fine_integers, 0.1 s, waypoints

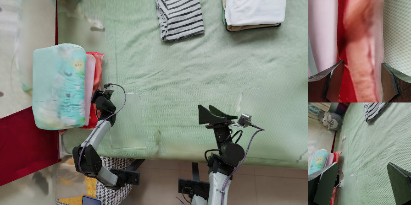R 466 -263 227, 97 21 -12, 2 -55 -83, 87. L 536 417 78, 62 73 -29, 2 -38 -92, 62. Camera 461 -193 855, 4 26 -97, 1 -97 -26
46579,-26284,22697,-17668,7334,-13995,8651,53570,41732,7787,-18710,4141,-6609,6162

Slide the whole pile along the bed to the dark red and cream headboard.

46579,-26284,22710,-17691,7462,-13978,8670,54873,44655,11584,-18422,3558,-6724,5567
